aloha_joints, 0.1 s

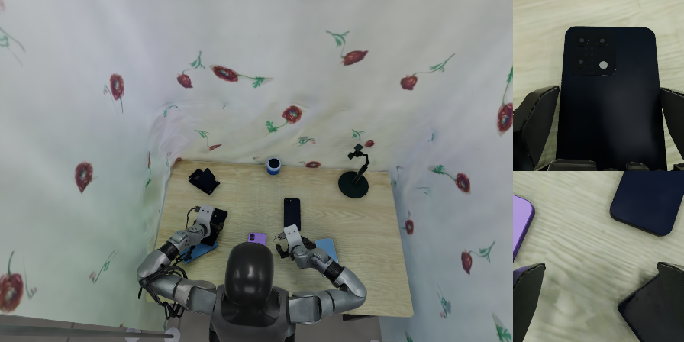R joints -35 -61 33 -32 95 48 -43, 252 -116 55, 54 23 -81, 40 -92 1, 81. L joints -38 79 -40 -14 -95 31 18, 306 183 51, 60 -26 -76, -26 -96 13, 73. Camera -86 -6 1206, 48 3 -87, 9 -100 1
[-0.658, 1.380, -0.698, -0.240, -1.659, 0.535, 0.309, 0.89, -0.614, -1.059, 0.577, -0.563, 1.652, 0.837, -0.745, 1.00]

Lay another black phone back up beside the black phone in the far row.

[-0.759, 1.205, -0.704, -0.250, -1.696, 0.600, 0.570, 0.39, -0.584, -1.161, 0.529, -0.544, 1.618, 0.849, -0.585, 1.00]
